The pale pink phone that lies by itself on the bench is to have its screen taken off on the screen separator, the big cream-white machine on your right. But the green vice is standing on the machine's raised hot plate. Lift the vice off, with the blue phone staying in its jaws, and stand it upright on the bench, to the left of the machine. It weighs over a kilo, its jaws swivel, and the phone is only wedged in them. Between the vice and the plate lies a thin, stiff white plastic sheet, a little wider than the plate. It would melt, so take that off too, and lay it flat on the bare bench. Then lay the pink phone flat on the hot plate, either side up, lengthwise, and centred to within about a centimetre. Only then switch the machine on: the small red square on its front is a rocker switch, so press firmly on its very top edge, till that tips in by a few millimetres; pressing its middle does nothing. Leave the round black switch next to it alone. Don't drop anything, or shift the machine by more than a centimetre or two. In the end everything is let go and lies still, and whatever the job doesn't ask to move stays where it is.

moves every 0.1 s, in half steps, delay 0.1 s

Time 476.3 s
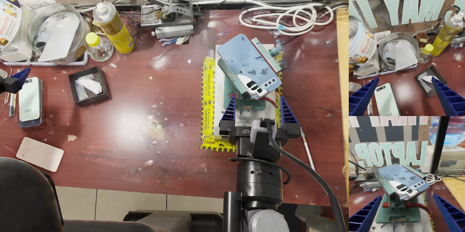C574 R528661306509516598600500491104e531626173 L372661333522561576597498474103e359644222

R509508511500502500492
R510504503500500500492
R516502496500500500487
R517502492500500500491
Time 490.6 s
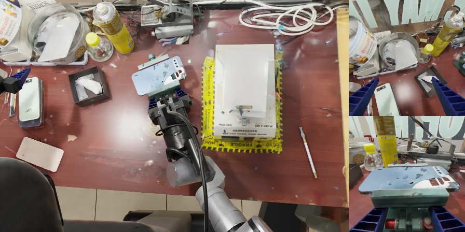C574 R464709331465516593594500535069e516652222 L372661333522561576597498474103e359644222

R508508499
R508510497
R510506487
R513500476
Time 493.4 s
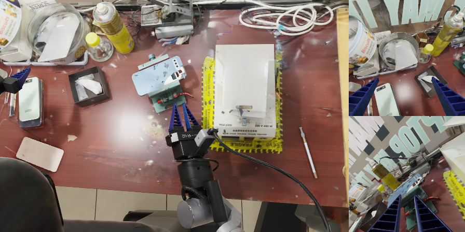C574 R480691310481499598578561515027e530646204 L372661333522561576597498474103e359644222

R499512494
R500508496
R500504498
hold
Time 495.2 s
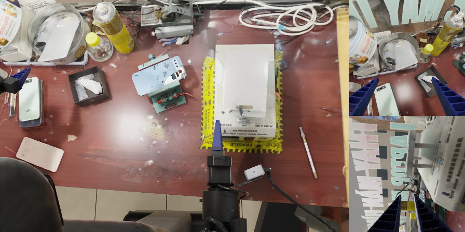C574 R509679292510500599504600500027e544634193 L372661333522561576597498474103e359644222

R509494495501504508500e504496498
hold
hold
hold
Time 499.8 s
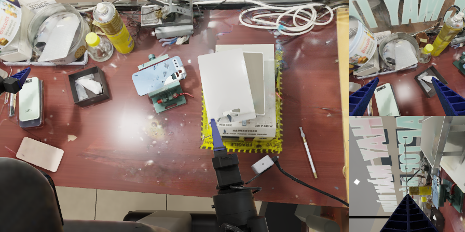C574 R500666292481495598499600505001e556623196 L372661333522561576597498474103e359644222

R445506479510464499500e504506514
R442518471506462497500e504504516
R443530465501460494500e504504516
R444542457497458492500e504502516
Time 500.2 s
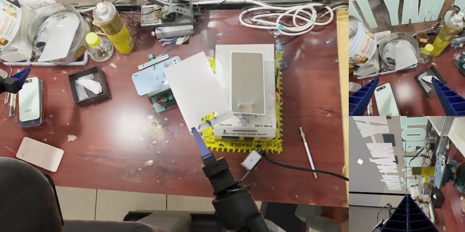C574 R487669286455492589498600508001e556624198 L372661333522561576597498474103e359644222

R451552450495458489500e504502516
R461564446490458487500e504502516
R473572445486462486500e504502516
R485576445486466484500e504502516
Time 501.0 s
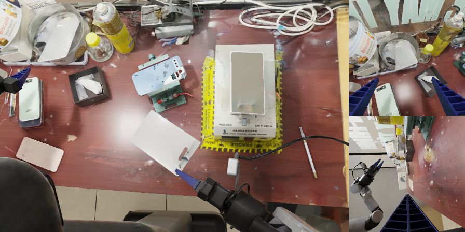C574 R477699261417521552518598490001e558625203 L372661333522561576597498474103e359644222

R517550472488486485500e503500510
R516538480493490489500e503500508
R509522491495494493500e500500504
R504508498e500500502
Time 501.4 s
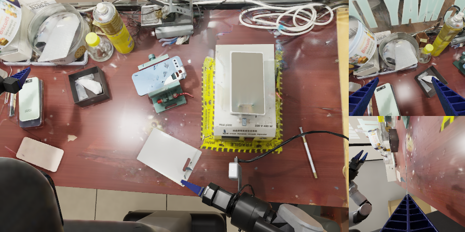C574 R480706257416530546526596485001e558625204 L372661333522561576597498474103e359644222

hold
hold
hold
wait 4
R502512500494500487514
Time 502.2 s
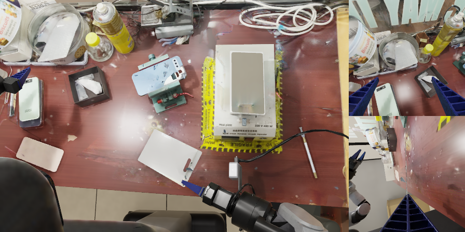C574 R480706257417532545528595485002e560623205 L372661333522561576597498474103e359644222

R504524500487500473508
R500522496482500470508
R495522495482500470500
R496520499484498470508
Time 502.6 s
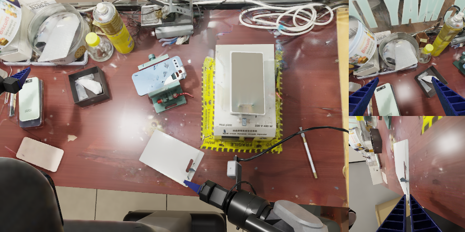C574 R481712257426553541546585474011e563618207 L372661333522561576597498474103e359644222

R496520499484498472507
R505512493490498483506
R512502486495498493500
R524504485497500494500
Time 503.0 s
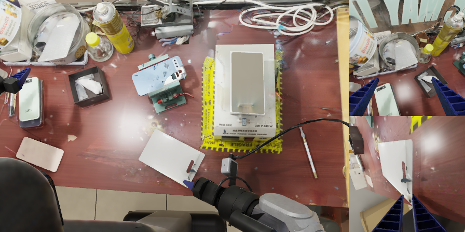C574 R484715255434566536558575469019e566614212 L372661333522561576597498474103e359644222

R518502486
R511482493500498498508
R504462500501498496508
R497456504509490489522
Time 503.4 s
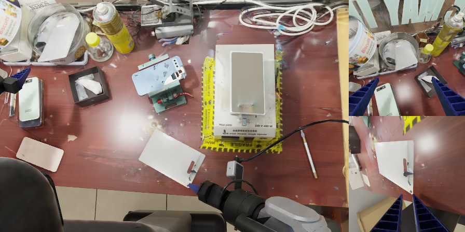C574 R486712254436568536561574470026e568610213 L372661333522561576597498474103e359644222

R494460503516482482518
R493462505521478477528
R490462503519478477519
R490460503520478479528
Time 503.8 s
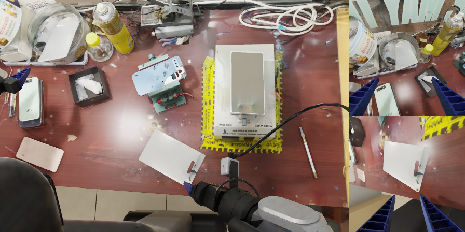C574 R486703255443573537576564491063e571603217 L372661333522561576597498474103e359644222

R493462505520476479519
R492462503519478477527
R493462505519478477519
R492476501511486489511
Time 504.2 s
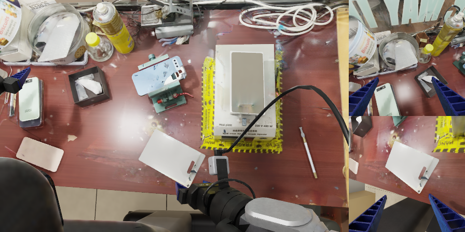C574 R485697256449577538585552510093e572599221 L372661333522561576597498474103e359644222

R494492501
hold
hold
hold
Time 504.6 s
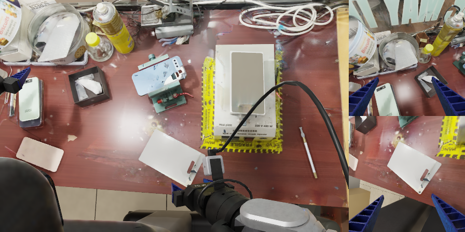C574 R485696256449577538585550512095e572598222 L372661333522561576597498474103e359644222

L500504498498498500500e500500500
L499516494494494499500e504502498
L498532486489490495500e507504493
L497546478485484494500e513506488
L494562468479478493500e514508486
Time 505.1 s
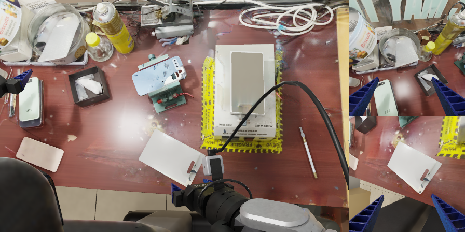C574 R484696256449577538585551512095e572598222 L371667331517566573598495482103e361645221

L497570460477474493500e518510486
L496576454475468493500e522510483
L497578446473464491500e524510483
L495576440473462493500e524510481
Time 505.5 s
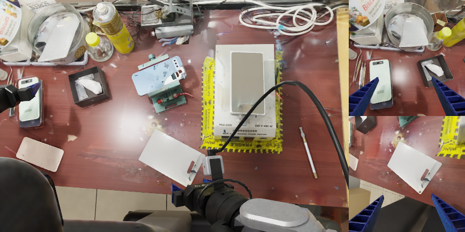C574 R484696256449577538585551512095e572598222 L369682322505577563599488507103e365647218

L494576436473458495500e528510478
L496572432475454495500e530510478
L497564428479452497500e529510476
L495558426482450500500e531508474
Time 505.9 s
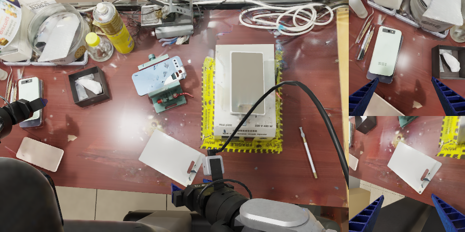C574 R484696256449577538585551512095e572598222 L366696308488587548590489542103e370649214

L497548426484452502500e531508476
L499540430486452504500e530506478
L498532432491452505500e530504478
L500524436495456505500e530504478
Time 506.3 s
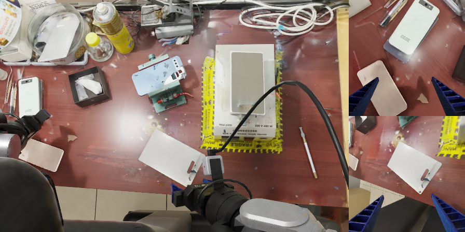C574 R484696256449577538585551512095e572598222 L365705292469590531566497575103e377650209

L501518439497458506500e528502478
L502512447499462508500e524502483
L502508453499466506500e522502485
L503504459501472506500e521502487
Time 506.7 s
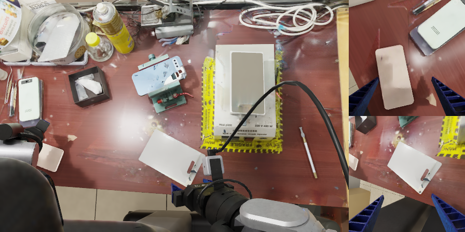C574 R484696256449577538585551512095e572598222 L364707282457588520543500590103e382651206

L502500469503476506500e517500490
L503500475500482504500e511500493
L502500488500490502500e508500497
L503500494e504500498
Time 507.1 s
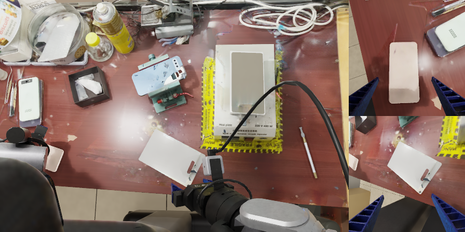C574 R484696256449577538585551512095e572598222 L364707278452586516533500594103e384651204

L502502498
hold
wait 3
L498518498
L494536499
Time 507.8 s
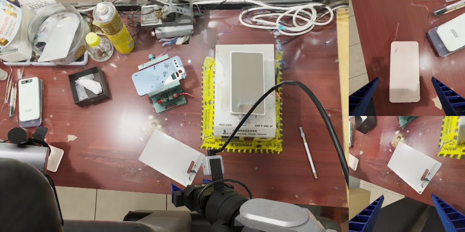C574 R484696256449577538585551512095e572598222 L364709278452586516533500595103e382651204

L486552498498500500489e464494500
L480558500498500500489e453492508
L480538502498502502489
L492520503500502500495
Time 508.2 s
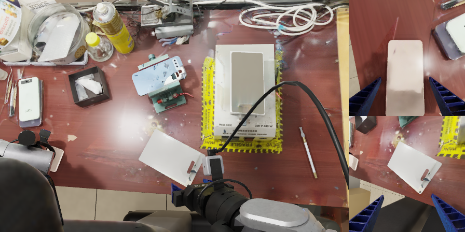C574 R484696256449577538585551512095e572598222 L361718278452586515532501595091e378650205

L497506504500502500460
L496502500500500500460e484496504
L498500500500500500460e484496504
L500500500500500500460
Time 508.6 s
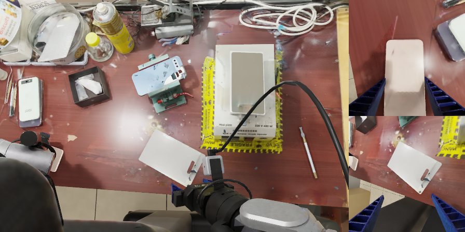C574 R484696256449577538585551512095e572598222 L360718279452586516533500595074e377650205

L500500500500500500460
L500500500500500500460
L500494500
L500490500
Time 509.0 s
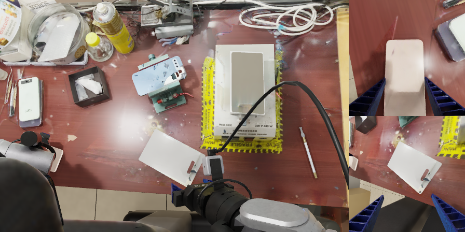C574 R484696256449577538585551512095e572598222 L361718278453587516532501595074e376649205

L508474501500504500490
L514462502500508500490e480494500
L539448503502518500490e482494498
L559440505502526502490
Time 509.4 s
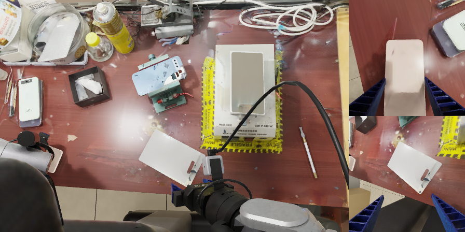C574 R484696256449577538585551512095e572598222 L366710278454587520541501591074e374649205

L563444502502526500490
L553452502502522500490
L527472503502512500490
L508490503
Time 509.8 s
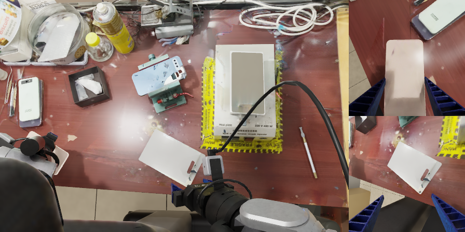C574 R484696256449577538585551512095e572598222 L375703279457587526552500586074e374649205

hold
hold
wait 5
L517506506498504498490e503504512
L562522525497512494490e510512535
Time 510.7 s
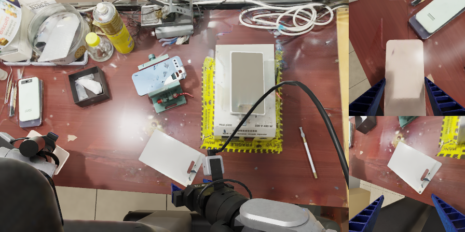C574 R484696256449577538585551512095e572598222 L375703279457587526552500585074e375649208

L619540546499522490490e522518566
L658546557499532490490e531520589
L670542555497538494490e539516602
L659534549500540502490e541508604
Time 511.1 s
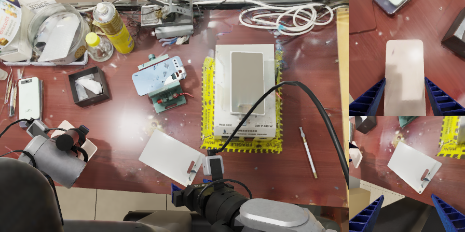C574 R484696256449577538585551512095e572598222 L403711289468589532568498573074e379652221

L630524540505538507490e538500594
L592516529505530509490e531494575
L551508520505518507490e522494546
L521504509502508504490e510498519
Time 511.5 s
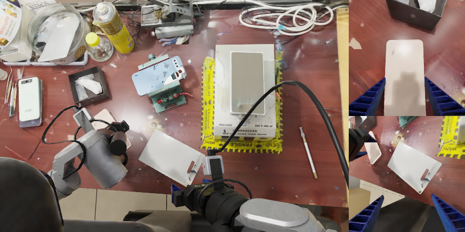C574 R484696256449577538585551512095e572598222 L423714295471587541582500557074e385652236

L506502501
hold
hold
hold
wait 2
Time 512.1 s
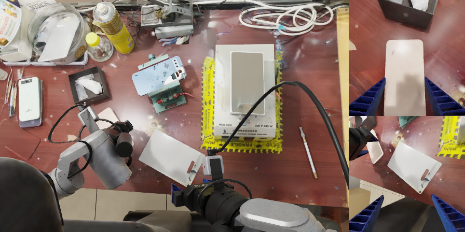C574 R484696256449577538585551512095e572598222 L423715295471587541582500557074e386652237

hold
L500508500
L500514500
L498516500
L500514498
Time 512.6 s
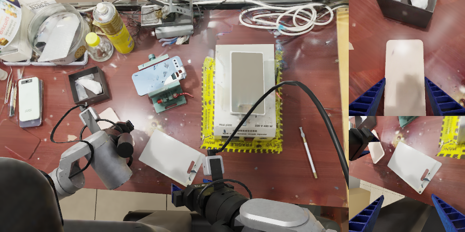C574 R484696256449577538585551512095e572598222 L424717296471587541582500557074e386652237

L500510498
L500508498
L498504498500500500517e495496511
L498502498500500500517e495496511
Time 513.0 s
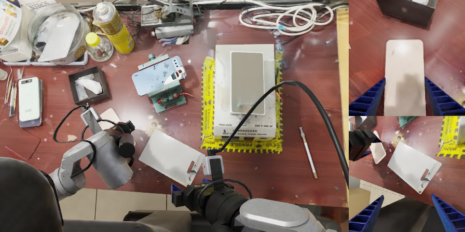C574 R484696256449577538585551512095e572598222 L424718295472587541582500557075e386652238

L496498502500500502515
hold
hold
L498502498
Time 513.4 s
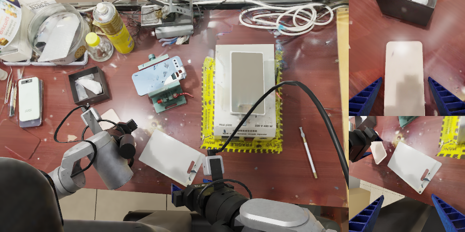C574 R484696256449577538585551512095e572598222 L423717295471586541582501557090e385651239

hold
L496478499
L496454500
L474432519504510500500
L452422534508518501500
L433418545510520503506
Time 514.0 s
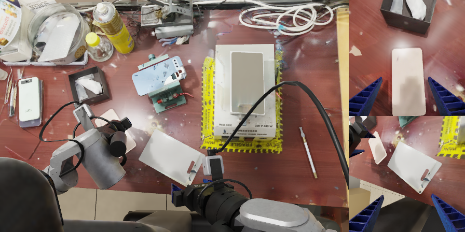C574 R484696256449577538585551512095e572598222 L418706298472585544586501552090e378649240

L435418546512522502506
L427418547512522502506
L431418547510524503500
L429418547512524502500
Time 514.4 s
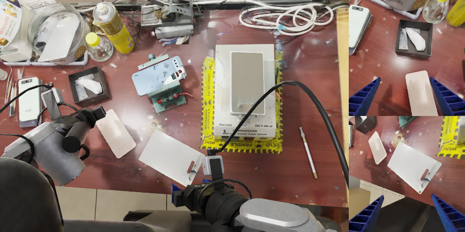C574 R484696256449577538585551512095e572598222 L401688309480581555594500535098e359639242

L431418547512524502500
L429420543510522503500
L429418545512522502500
L436430540510518503505
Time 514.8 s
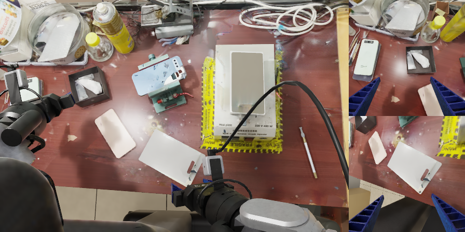C574 R484696256449577538585551512095e572598222 L389675316487577563598500520098e344628241

L446442533508516503505
L472468518504508501500
L489488505
hold
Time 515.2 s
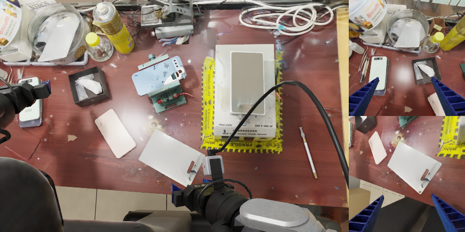C574 R484696256449577538585551512095e572599222 L382667320490574566599501514102e336618238

hold
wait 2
R499502504e500504498
R496510517506500497500e496520499
R490522533511500495500e488540501
